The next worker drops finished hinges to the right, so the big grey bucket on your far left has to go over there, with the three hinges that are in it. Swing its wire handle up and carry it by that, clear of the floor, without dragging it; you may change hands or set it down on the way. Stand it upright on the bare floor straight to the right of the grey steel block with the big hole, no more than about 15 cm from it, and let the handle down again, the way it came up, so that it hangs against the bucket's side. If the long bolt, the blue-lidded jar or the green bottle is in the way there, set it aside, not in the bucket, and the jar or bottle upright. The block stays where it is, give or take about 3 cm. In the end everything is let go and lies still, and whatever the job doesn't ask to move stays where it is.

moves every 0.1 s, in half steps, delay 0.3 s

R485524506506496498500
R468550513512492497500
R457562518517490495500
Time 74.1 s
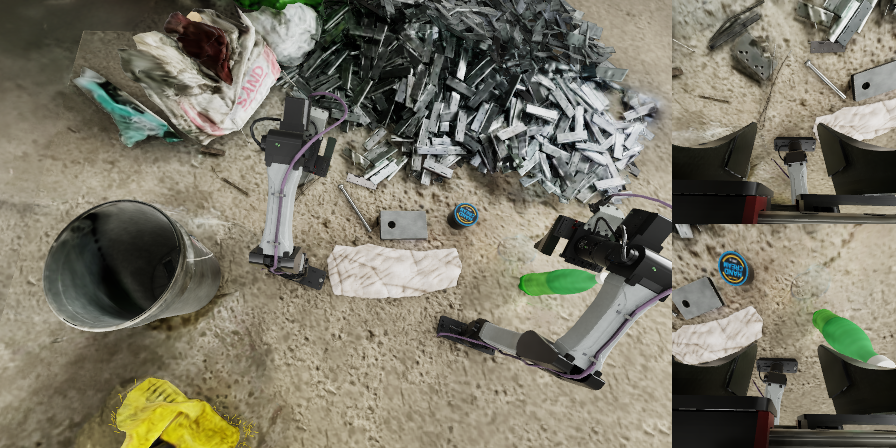C575 R651690284514589543594501466087 L486689345517588544594499465087

R456550529529490492500
R463542539537492490500
R464542543537494490500
R464544549535494490500
R464542551535494492500
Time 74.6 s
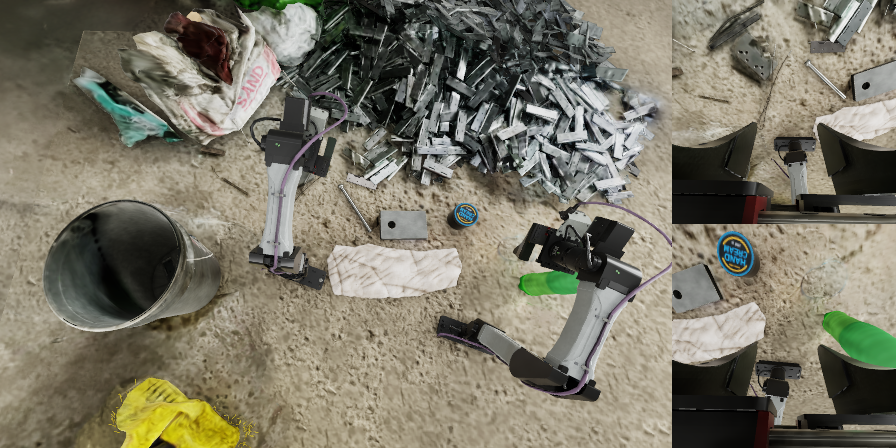C575 R643705283511589545596502473087 L486689345517588544594499465087

R468544548535496492500
R470542550537496492500
R469540552539496489500
R470536556539496491500
R473536559541494491500
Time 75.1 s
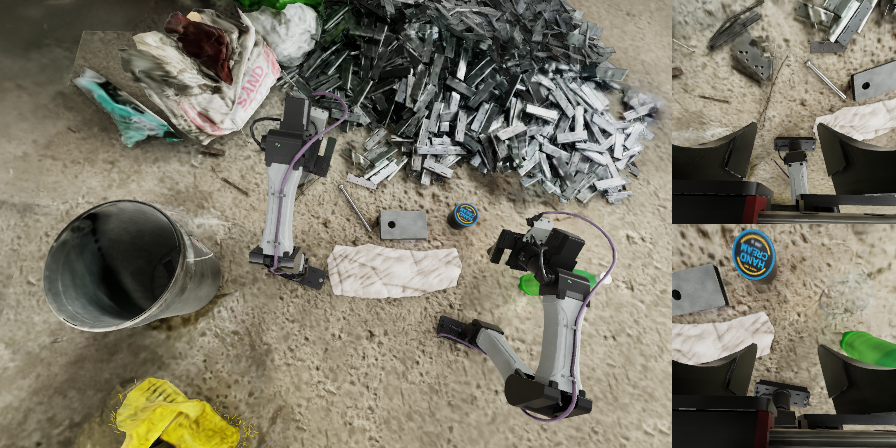C575 R634721287508582556598503482087 L486689345517588544594499465087

R476532565542494493500
R479526566542494493500
R485502560538498494500
R492494562534500495500
R498492561530502496500
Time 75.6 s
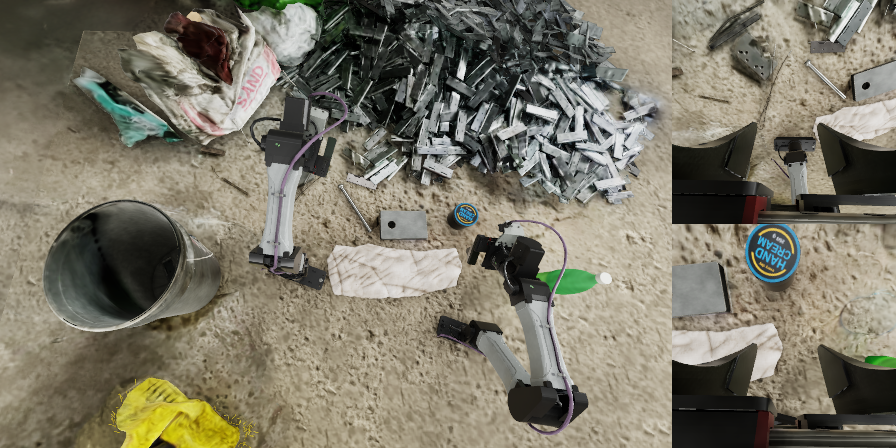C575 R626737292505574567600502490087 L486689345517588544594499465087

R498500554524502497500
R498504544520502497500
R497496540518502497500
R498494538516502498500
R499494534516502498500
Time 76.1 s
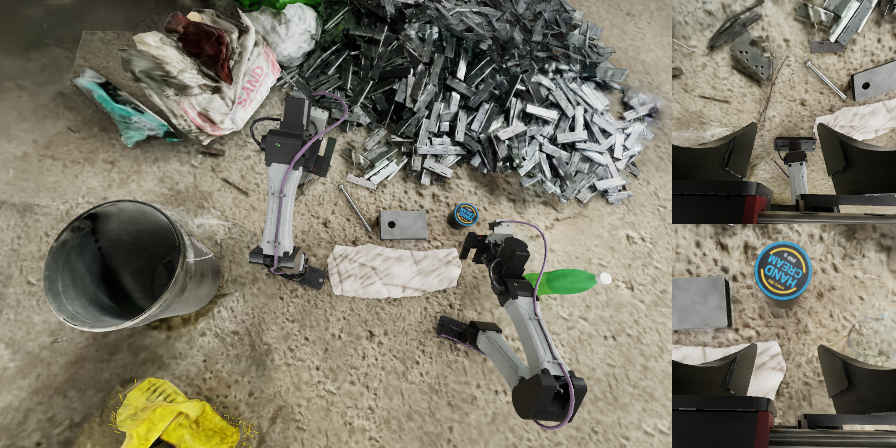C575 R624742299504566575600501494087 L486689345517588544594499465087

R500498529514502498500
R497498526512500499500
R497498526512500499500
R498492523512502499500
R498490517510502499500
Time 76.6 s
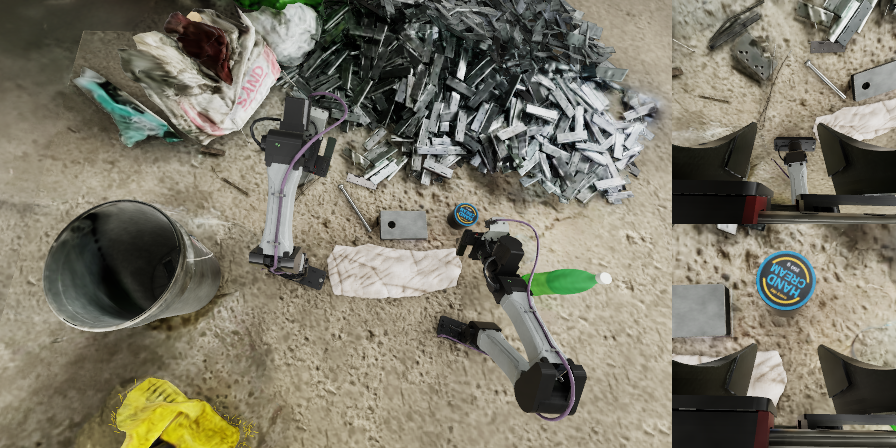C575 R623745303504563578600500495087 L486689345517588544594499465087

R500488515508502500500
R499488513508502500500
R499490513506502500500
R501490510506502500500
R500492508
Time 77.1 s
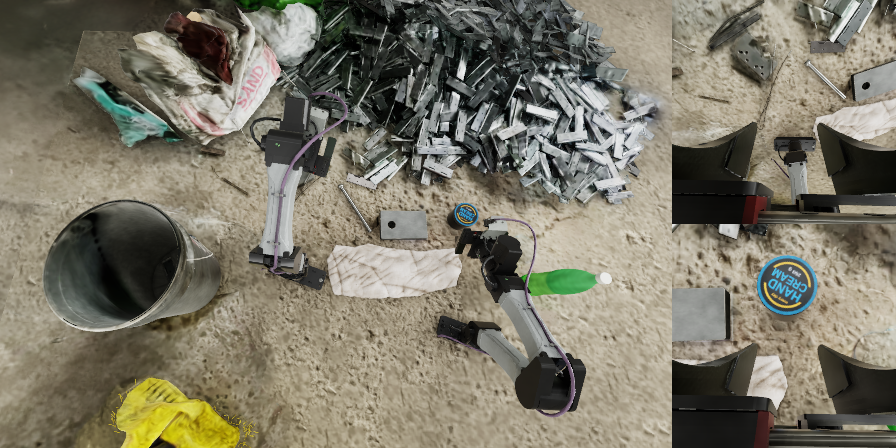C575 R623745305504561579600500495087 L486689345517588544594499465087

R500494506
R499496504
hold
hold
hold
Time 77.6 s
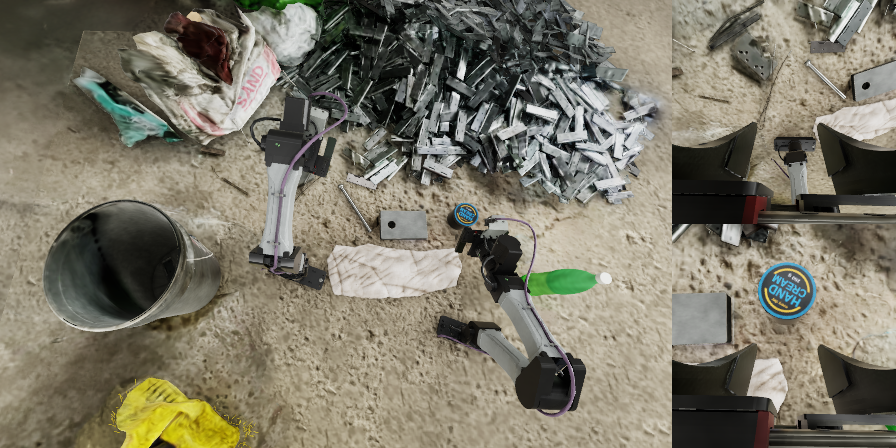C575 R623744306505559581600500494087 L486689345517588544594499465087

hold
R500526515
R500552531
R499548527
R499538534
R501520548510500499500
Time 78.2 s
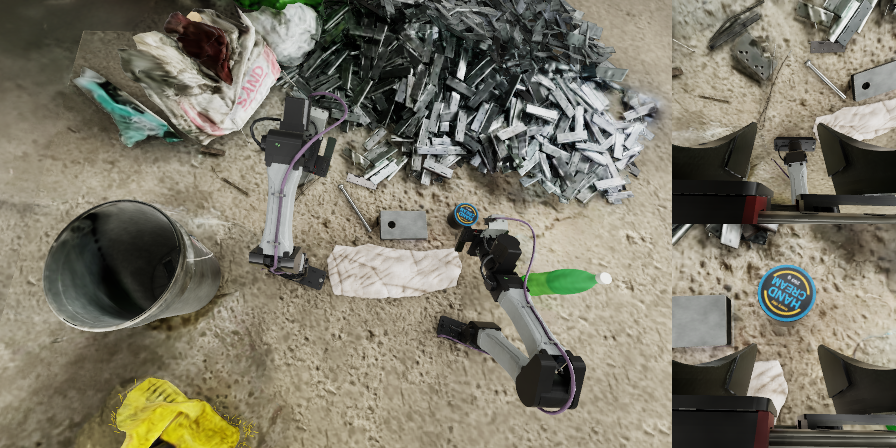C575 R623746308505559580600500494087 L486689345517588544594499465087

R502520560510500499500
R504516561508500500500
R503490557512500499500
R502476560516500500500
R502476553514500498500
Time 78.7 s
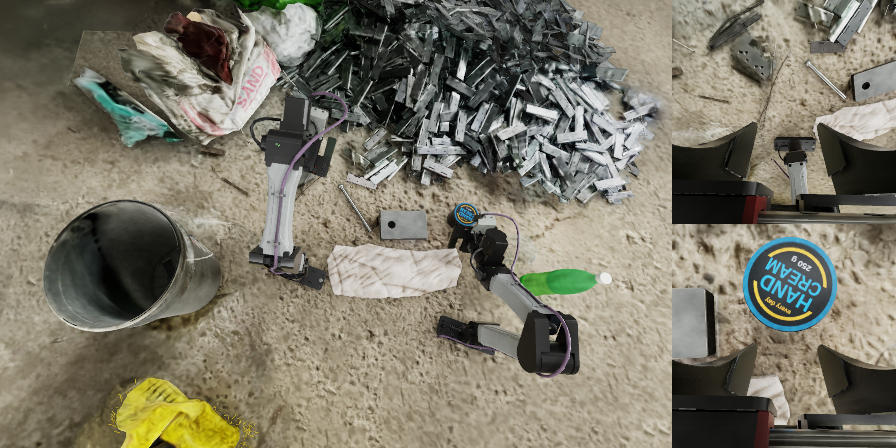C575 R623760312505564577600500494087 L486689345517588544594499465087

R503486549510500499500
R502488539506500500500
R503486534506500500500
R503484532
R503486534
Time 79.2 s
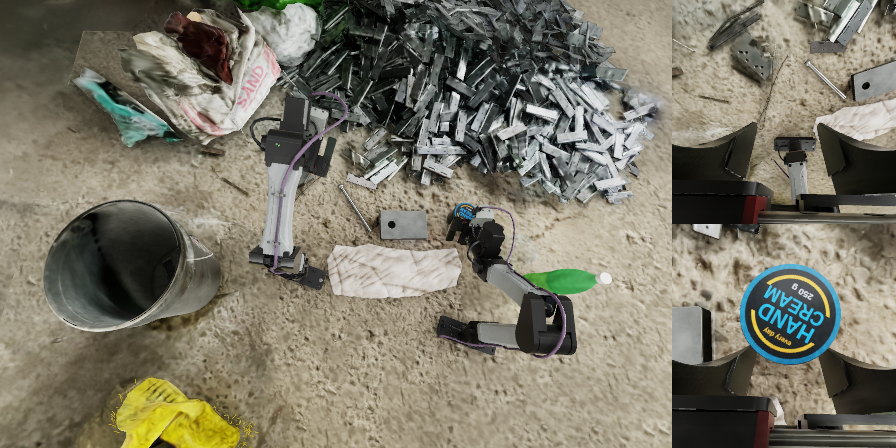C575 R623760319505561579600500494087 L486689345517588544594499465087

R503490534
R503490532
R503488526
R501486520
R502486516
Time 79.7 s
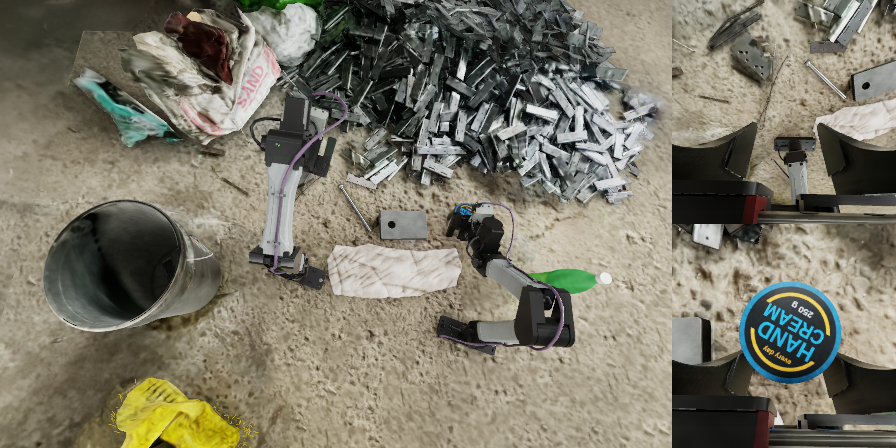C575 R623761323505560580600500494087 L486689345517588544594499465087

R502488516
R502488516
R502488516
R501490512
R502494506
hold
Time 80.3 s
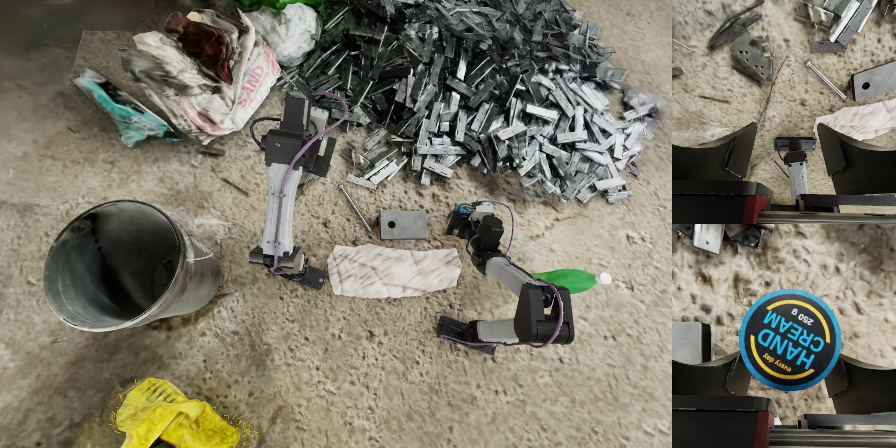C575 R623760324505560580600500494087 L486689345517588544594499465087

hold
hold
R501500502500500500460
R500500500500500500460
R498500501500498500460
R498500501500498500460
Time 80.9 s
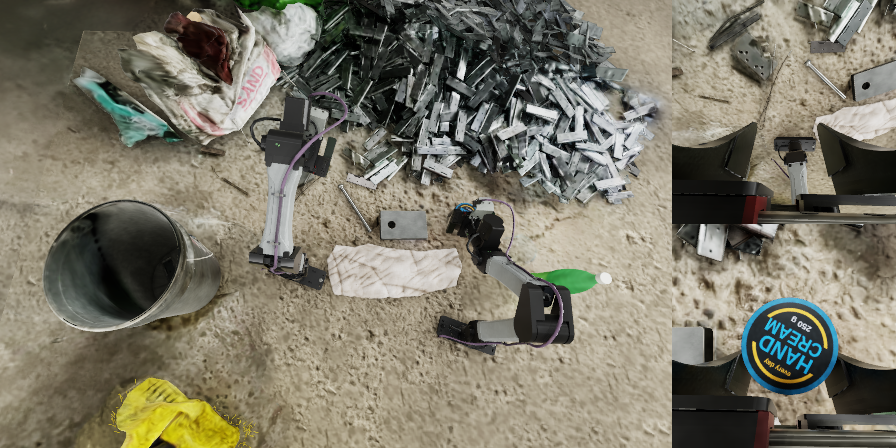C575 R624759326505559581600500494085 L486689345517588544594499465087

R498500501500498500460
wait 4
R501482510506500498490
R501464518512500499490
R502448522515500500490
R503432524516500500490
R491416519516496500490
R478400512516492500490
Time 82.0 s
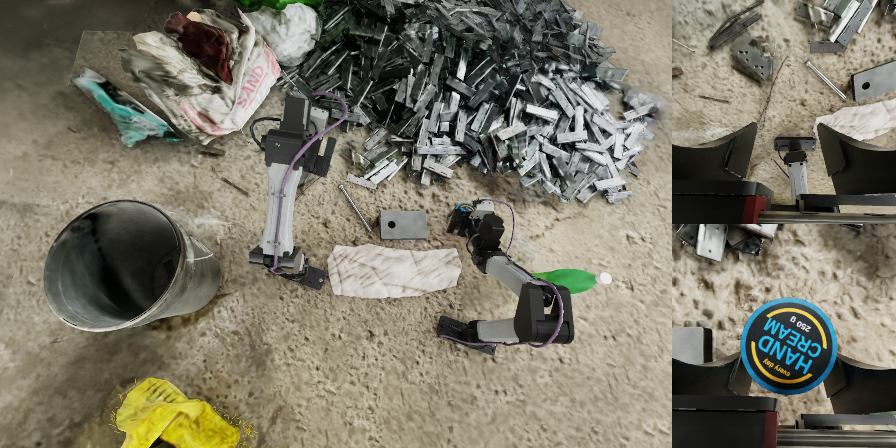C575 R624759326505559581600500494083 L486689345517588544594499465087

R456398498516484500490
R431404490516476500490
R432428486513476501490
R429444476510474499490
R429456468508474500490
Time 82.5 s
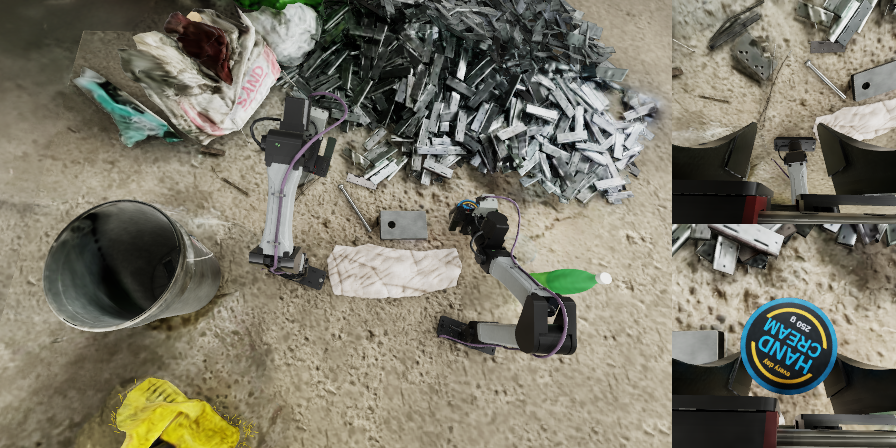C575 R621751326503557582600500496083 L486689345517588544594499465087

R421458462508470500490
R414464453508468500490
R417470446508466500490
R418474442508466498490
R443476458508474500490
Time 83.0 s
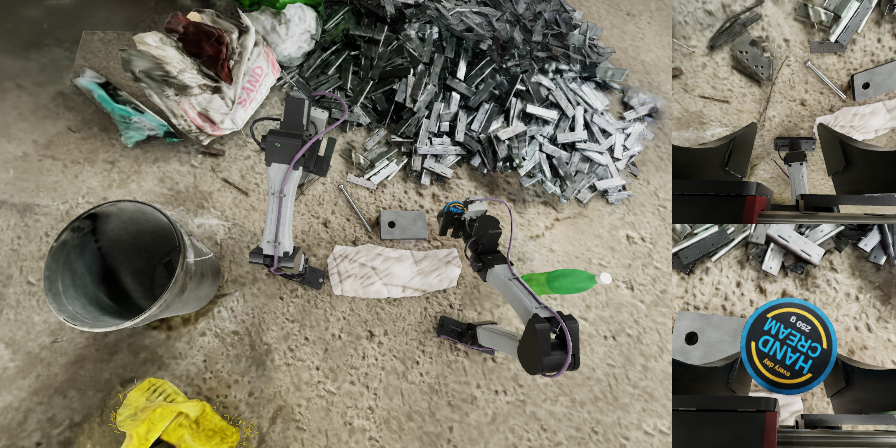C575 R607744322490555583599501512083 L486689345517588544594499465087

R443476458508474500490
R439478452508474500490
R425478440508468500490
R444476453509474502490
R450476454509476502490
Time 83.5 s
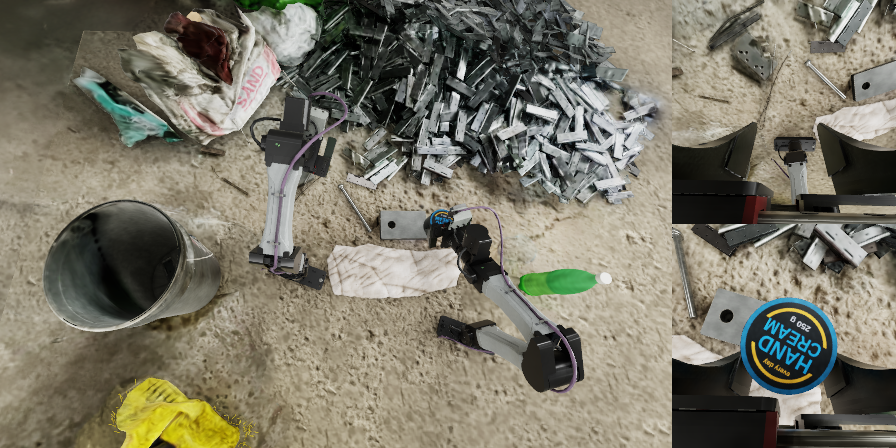C575 R593743314476556580596501528083 L486689345517588544594499465087

R446480448509474502490
R432482434509470502490
R449482450509476502490
R453482451509476502490
R452482447509476502490
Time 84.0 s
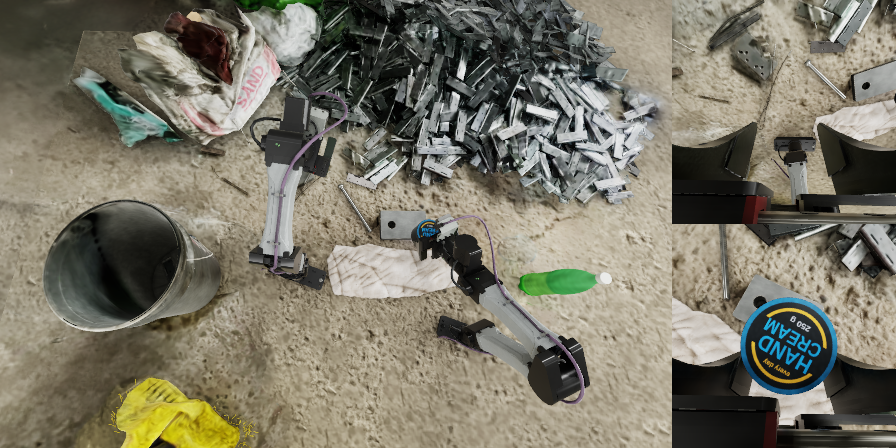C575 R581742304463556574590501544083 L486689345517588544594499465087

R442482431507470502490
R456482446507476502490
R463484448507478502490
R459488441507476502490
R446490424507470502490
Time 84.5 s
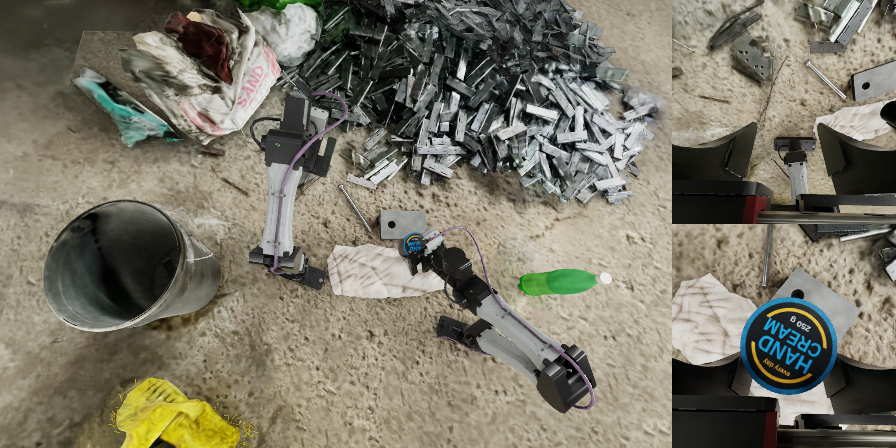C575 R569741293450556567581501559083 L486689345517588544594499465087

R461486442507478504490
R469486446507480504490
R468486443507480504490
R457488427505474505490
R468488444506480507490
